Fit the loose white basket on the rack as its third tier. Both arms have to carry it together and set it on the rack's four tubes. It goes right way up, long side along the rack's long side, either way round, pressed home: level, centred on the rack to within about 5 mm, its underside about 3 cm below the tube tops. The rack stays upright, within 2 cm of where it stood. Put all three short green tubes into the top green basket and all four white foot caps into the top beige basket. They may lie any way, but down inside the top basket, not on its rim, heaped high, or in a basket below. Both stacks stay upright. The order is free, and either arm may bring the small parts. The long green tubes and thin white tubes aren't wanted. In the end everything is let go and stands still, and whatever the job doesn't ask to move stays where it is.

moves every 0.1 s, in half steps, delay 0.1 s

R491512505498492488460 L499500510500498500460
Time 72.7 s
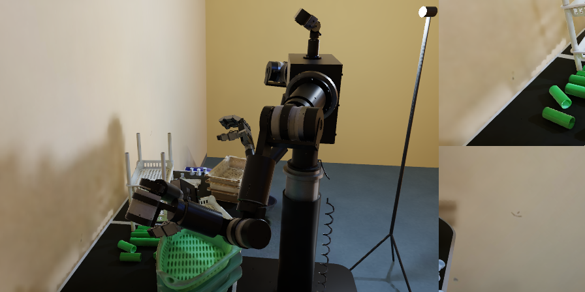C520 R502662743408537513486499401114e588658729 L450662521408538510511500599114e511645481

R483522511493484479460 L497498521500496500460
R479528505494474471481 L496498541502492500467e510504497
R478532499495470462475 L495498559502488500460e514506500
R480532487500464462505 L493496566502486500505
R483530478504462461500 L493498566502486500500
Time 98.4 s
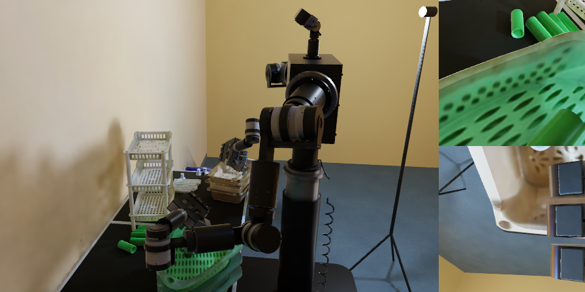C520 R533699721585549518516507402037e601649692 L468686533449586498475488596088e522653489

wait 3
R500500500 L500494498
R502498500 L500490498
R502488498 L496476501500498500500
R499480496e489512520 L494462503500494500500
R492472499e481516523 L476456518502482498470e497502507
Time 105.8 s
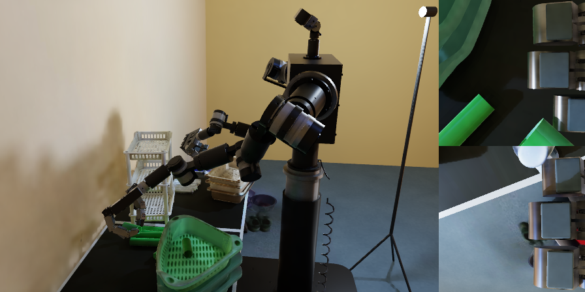C520 R479698753571570510515498401015e562656714 L425695571556583490455520413016e525624575

R557442445502506500500 L598416496497484492500
R560450443500506500500 L589424485495484495500
R566458438502506498500 L588438465491482493500
R568468438502506498500 L591452456491480491500
R570482437502506498500 L591468442489480492500e533528477
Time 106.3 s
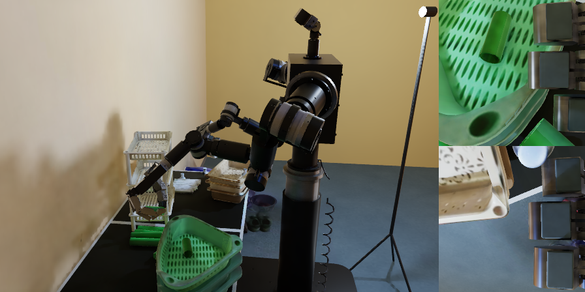C520 R495685737572569507510500400015e571655702 L450676563563578494471516406016e539632571

R573496435502508498500 L593484432487480492500e539530474
R573508435502508498500 L585496421487478492500
R571518435504506497500 L578504414487478492500
R570530437504506497500 L567516405487478492500
R568538442502506498500 L558524399488478490500e506546443
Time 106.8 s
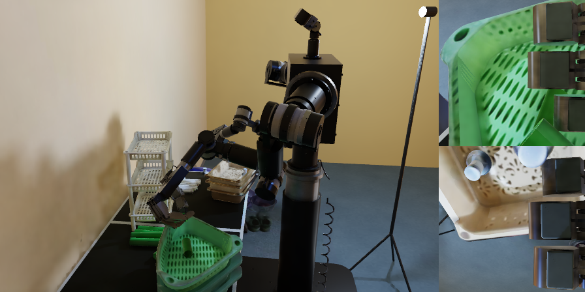C520 R514688720574568504503502400015e584653694 L471675542569573498491506401016e548639564

R560542451502504498500 L550530400489480492500e498552432
R549542459504504497500e526502510 L541534405489482494500
R538540470e511506517 L532536427491488493500
R527536480 L522538446493490495500
R513528490 L512534470496494499500e493526451
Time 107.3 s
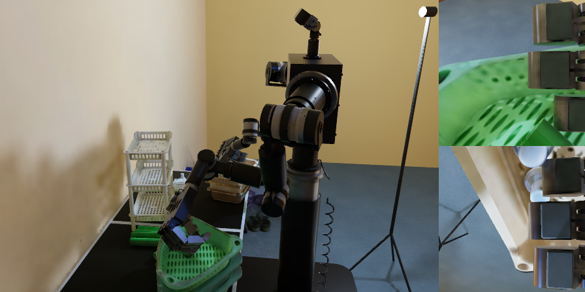C520 R526699709574567502500504400015e592652693 L481684520573568503506498400016e549647552

R504522497 L506528489e491524453
R500512500e492506513 L503514493
Re492506511
hold
hold
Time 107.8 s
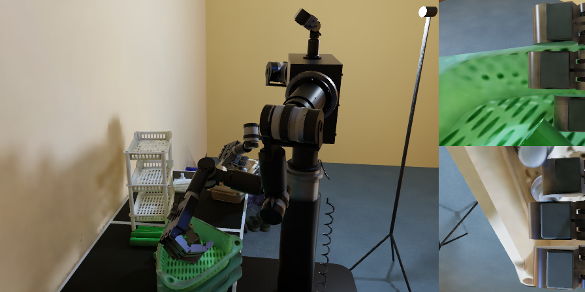C520 R527702709575566503500504400015e592653695 L482688518573568503507497400016e549651546

hold
R500498500500502500523 L498500500500500500532
R500500500500502500523 L500500500500500500532
R500500500500500500505 L500500500500500500508
hold
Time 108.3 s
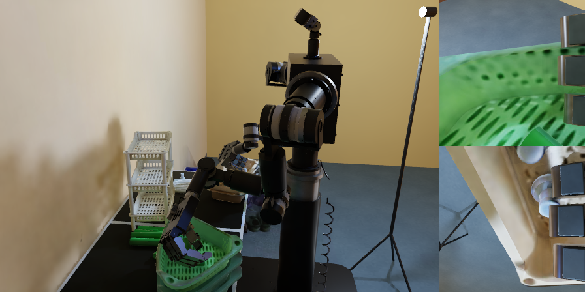C520 R527702709575566502499504400036e592653695 L482688518574568503507497400047e549651546

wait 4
R500498498 L500496502
R500494498 L500490502
R498480498 L497474505
R498466498 L491460507500502500500e477502495
R483456511500500502509e477508509 L468448517500512502540e465500495
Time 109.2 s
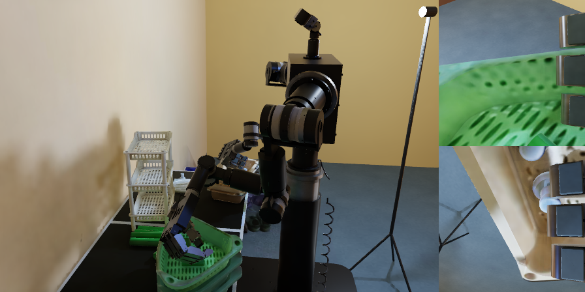C520 R527699709575566502499504400036e590653695 L482683519574567502506496400047e546650547

R469450523498500502509e464510515 L447442524503520504540
R445450540 L423452540503526508526
R431454555 L406464550503530508515
R419466566497500505500 L402482565501530506500
R411478572497498505500 L406498576501526506500
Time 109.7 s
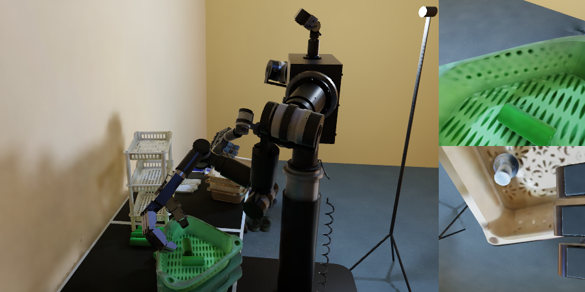C520 R512687721574567501499502400045e578655699 L461672531569571485482497402103e535647550

R408492574 L411514586503520506500
R406504574497500505500 L415526593503518504500
R407518572 L430536589501520504500
R411528572496500503500 L442542585501522504500
R413540571 L469562575501530506500
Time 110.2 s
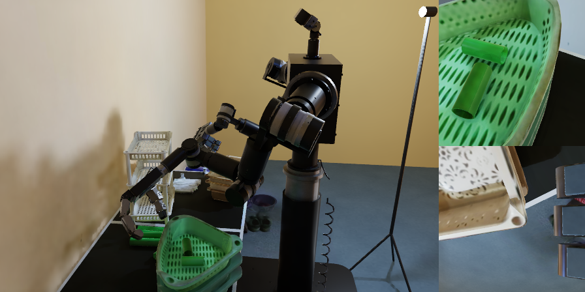C520 R490688739573569501500500400045e562655707 L442679552563574475466498406103e526642555

R417550569498498502500 L491578566501536508500
R424554564 L518594554501540506500
R428556559498500502500e451484525 L535602543501542508500
R440548549 L535590533499536506500
R455540541 L530574526499530504500
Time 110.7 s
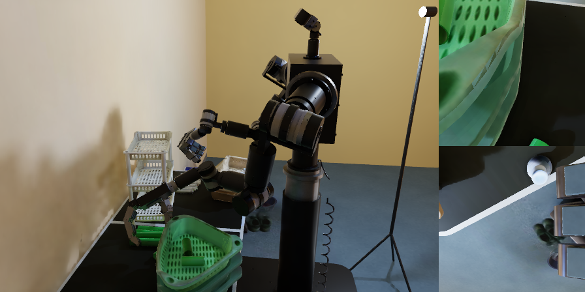C520 R468704756571570499501498400045e548652717 L445704569544578456434496425103e534649546

R475518522 L514538514500516502500
R493502505 L504510501
hold
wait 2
R515508506 L498504500500488502500
R532516511 L496510499502474502500
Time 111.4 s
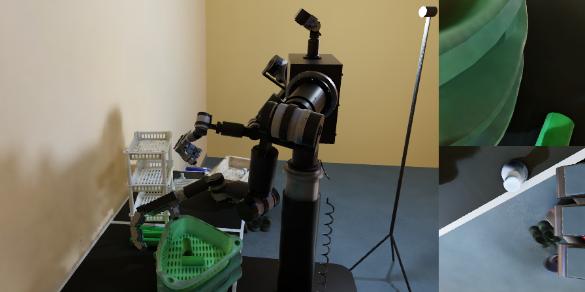C520 R466706760571571500502498400045e546651720 L446710571541579455431494428103e536650543

R545524518 L495514497502470502500
R552532521 L495520497503470504500
R543534518 L496520499502478502500
R534538513 L496516499500486500500
R520536509 L498508500500494500500
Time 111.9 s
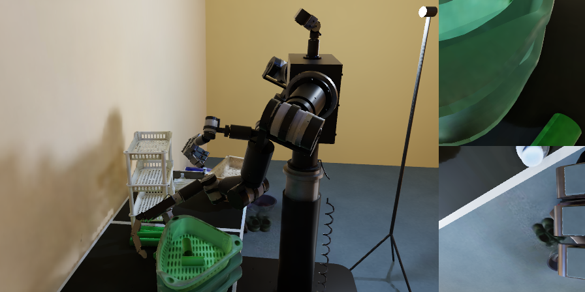C520 R477715764571570500501498400045e555655723 L446715570549581468450496414103e529644552

R511534504
R504530501
R502524502
R500512502
hold
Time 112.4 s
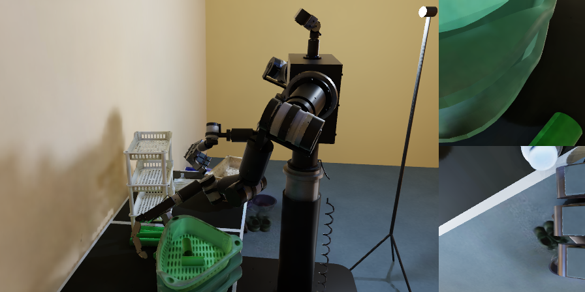C520 R479722765572570499501498400045e557655724 L445715570549581468450496413103e528643553

hold
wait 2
R500506502500500500488 L503510504
R499512504500500500488 L507518505
R498508502500500500485 L502512498
R500502500500500500482 L495504491
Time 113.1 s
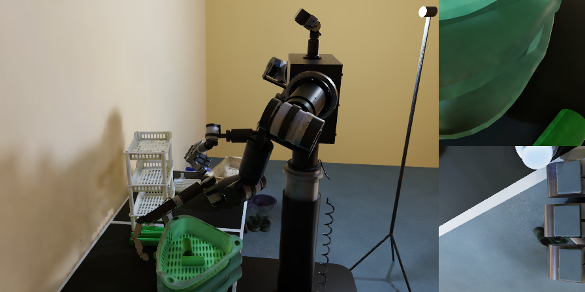C520 R479723765571570499501498400015e556655724 L446717570550581468450496413103e527643553

L492504487
L492506485
R500498500 L492506485
L491508483
R500482500 L492508485
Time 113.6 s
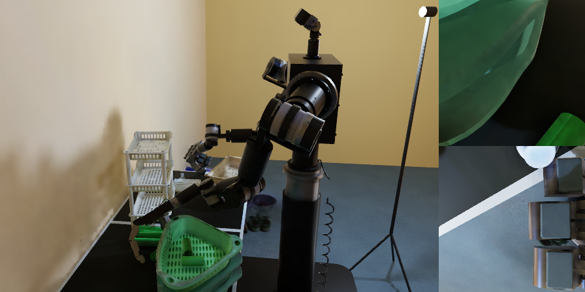C520 R479723765571570499501498400015e556655724 L443718567549581468450496413103e526644552

R500464500 L492506487
R500454500 L495502493
R500448500 L499500496
R500468500
R500494498
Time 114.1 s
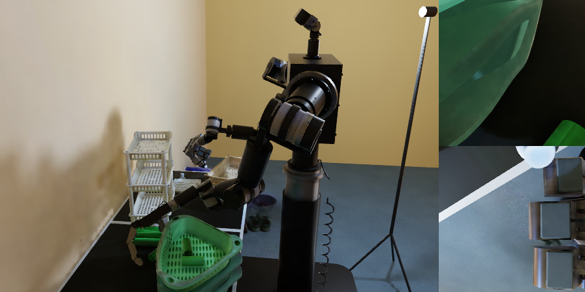C520 R478712766571570500501499400015e557655724 L442719565549581468450496413103e526644550

hold
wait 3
R512478484 L505498507
R523456466 L510496515
R533438451 L511496519
R540424440 L509496519
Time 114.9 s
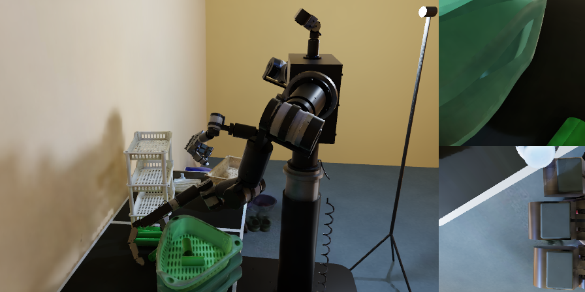C520 R482704759571570499501498400014e560656720 L444719567549581468450496413103e526644552

R546424431 L494498517
R550426426 L482498515
R555440419 L484500502
R558456415 L489502494
R563478408 L492504489
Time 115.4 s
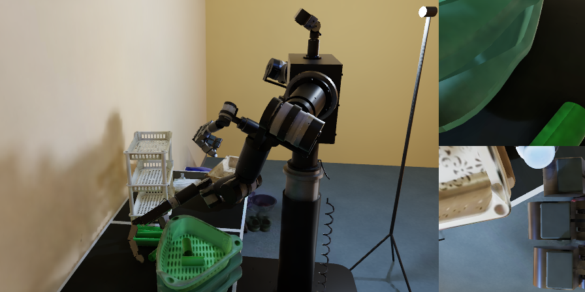C520 R496686739571570499501498400014e569656708 L442718569549581468450496414103e524641554

R566496401 L492504487
R566510401 L492502485
R567520403 L490500485
R564532410 L495502493
R559540419
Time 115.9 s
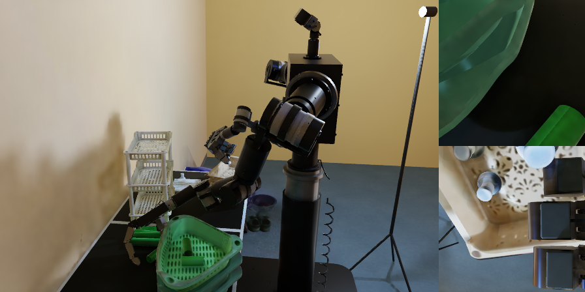C520 R513690713571571499501498400014e581654696 L439719566549581468450496413103e523642552

R546540439
R534540457
R519534477
R507528491
R502516498e494508517
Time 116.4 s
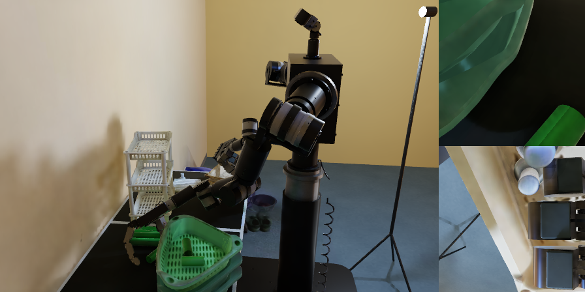C520 R521699703571570499501498400014e589653693 L439719566549581468450496413103e523642552

Re494506515
hold
hold
hold
R500500500500500500523 L500504502500500500488
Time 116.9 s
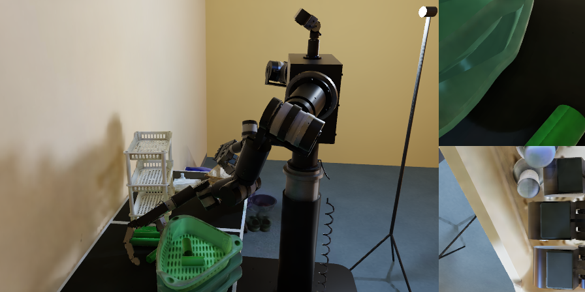C520 R521700703571570500501499400014e588653694 L439719566549581468450496413103e523642552

R500500500500500500523 L503510506500500500488
R500494500500500500506 L501508504500500500490
R500490498 L500506500500500500488
R496474499500496500500e489504508 L500504500500500500480
R490458499498494500500e483506509 L500502500500500500478
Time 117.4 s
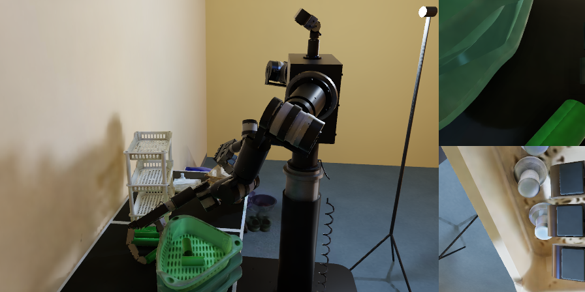C520 R521699702571570500502498400037e587654695 L439720567548581468450495413068e522641553

R463452511498484500508
R442448521498474500508
R414456531498462500500
R395468540496452499500 L500498500
R383482543496448499500 L500480500
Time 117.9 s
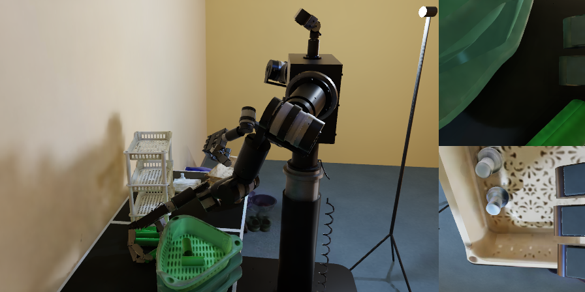C520 R503686709570568520532496405045e578656703 L439720566548581468450496413058e522642553

R379492546496446499500 L500464500
R379508546496444499500 L502456500
R379522546496446499500e455500595 L502450500
R385538543496448499500e458494599 L500470502
R391550540494450499500 L500494502
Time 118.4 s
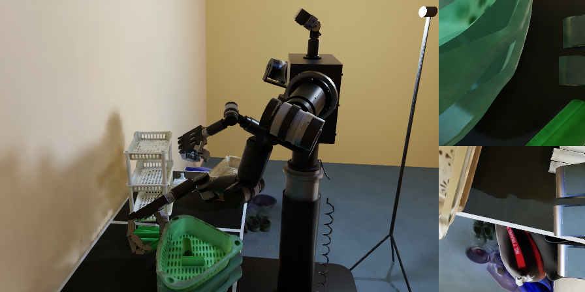C520 R474688720555568548571492430045e566657723 L439710567548581468450495414058e526644551

R399558541496454499500
R405564540496458499500
R420554534496466499500
R435544526496474501500
R466522515498486500500
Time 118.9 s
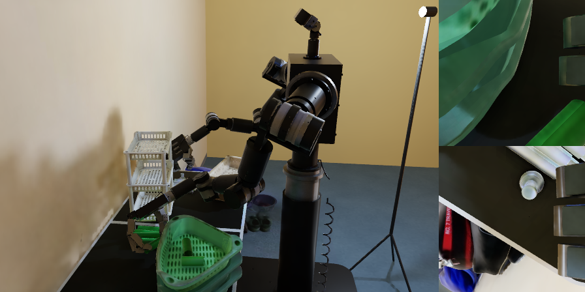C520 R448706730532569565593489466045e555651747 L439710567548581468450495413058e526644551

R492502501
hold
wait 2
R501508518498504502500 L498470498500494500500
R501514534498510502500 L497440496500488500500
R502520544499512504500 L501416494500482500500
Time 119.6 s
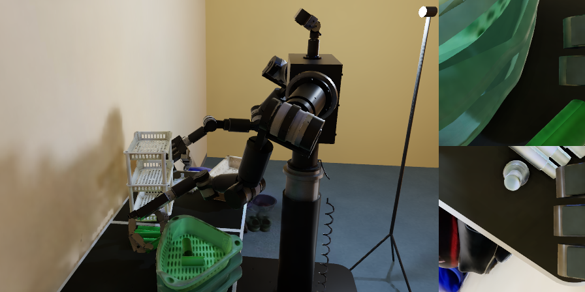C520 R447706732532570564593489466045e553650750 L440707566550581469453496412058e527643553

R501526550499512504500 L501398494500478500500
R500532544499510504500 L514390486502470502500
R501534536499508504500 L527388478502464502500
R501534520 L544402469500454502500
R501534508 L557418463500448500500
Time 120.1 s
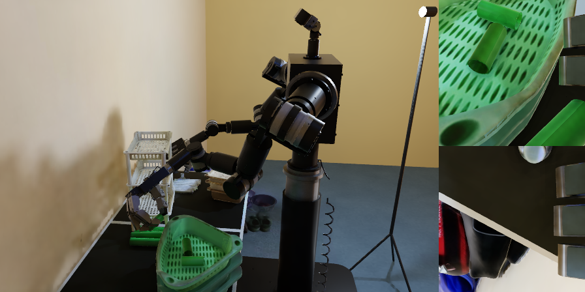C520 R447715745535572560590492457045e556650753 L445676560557581486483495402058e524636561

R500528502 L571446461500444500500
R500522500 L581470462500440500500e483488507
R498512500 L588496463500442500500e487500496
L588516467500442500500
L584538469500448498500
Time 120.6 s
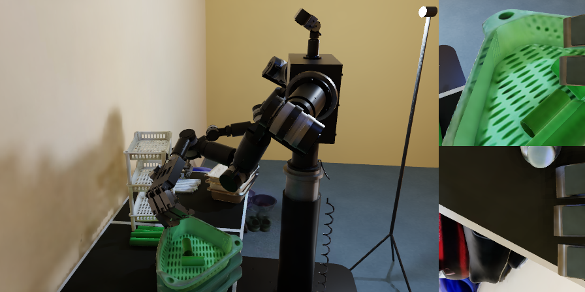C520 R447720745535572560590492457045e556650753 L467670550555582519538497407058e522633565

L581552474500454498500
L562562481500468500500
L545566487500478500500e509522480
L525554494500488498500e499516482
L512540496
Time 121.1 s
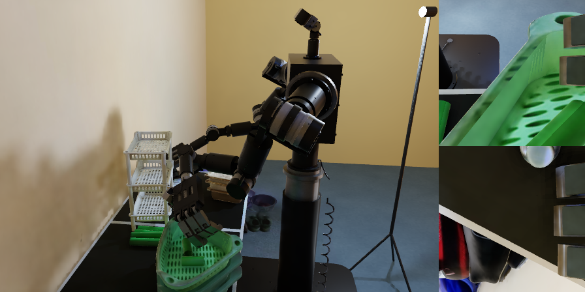C520 R447720745535572560590492457045e556650753 L482686545548581534562496422058e524636562

L504518499
hold
hold
hold
R500508502500502500488 L500500500500500500540
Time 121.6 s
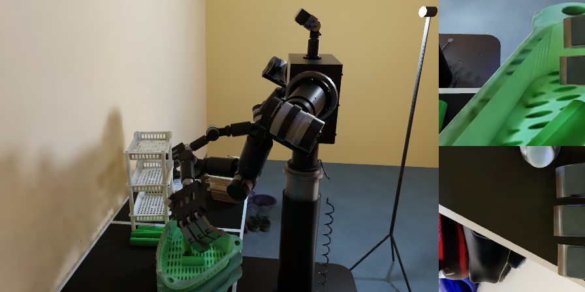C520 R447720745535572560590492457045e556650753 L482688546548581534562496422058e525637561

R501518504500502500488 L500500498500500500540
R500512502500500500485 L500500500500500500512
R500502500500500500483 L498498502
L498486500
L498474500e491502491
